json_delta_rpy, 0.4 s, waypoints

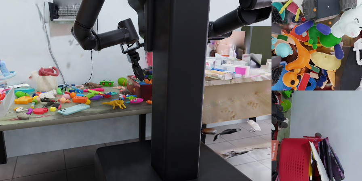R 265 -231 287, 95 13 -28, 13 -99 -1, 82. L 305 -35 98, -1 -31 -95, -100 4 0, 40. Camera -1040 453 405, 91 -31 -26, -32 -95 0

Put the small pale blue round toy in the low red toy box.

{"left": {"position": {"x": -5.1, "y": 8.2, "z": 40.9}, "rotation": {"roll": -1.8, "pitch": -0.8, "yaw": 0.0}, "grip": 0.37}}
